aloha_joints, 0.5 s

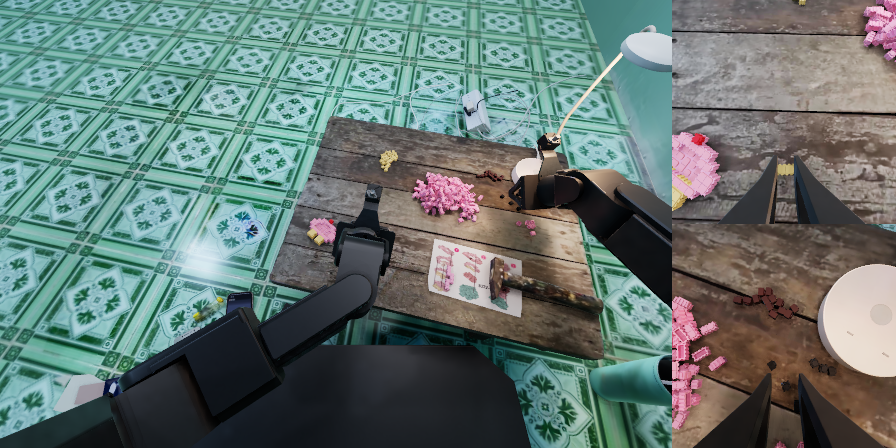R joints -21 43 33 -76 -51 -6 44, 601 -369 37, 54 9 -84, 11 -99 -3, 21. L joints 14 -4 -59 88 10 47 -54, 502 -31 31, 64 -12 -76, -21 -98 -2, 12. Torso joints 273. Base. Camera 217 24 570, 50 1 -87, 0 -100 0
[0.252, -0.063, -1.031, 1.534, 0.172, 0.812, -0.949, 0.12, -0.364, 0.750, 0.577, -1.319, -0.895, -0.101, 0.766, 0.21, 0.273, 0.000, 0.000, 0.000]

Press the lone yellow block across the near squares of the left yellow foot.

[0.327, -0.307, -1.011, 1.700, 0.364, 0.542, -0.924, 0.09, -0.408, 0.661, 0.554, -1.343, -0.901, -0.394, 0.957, 0.22, 0.273, 0.000, 0.000, 0.001]
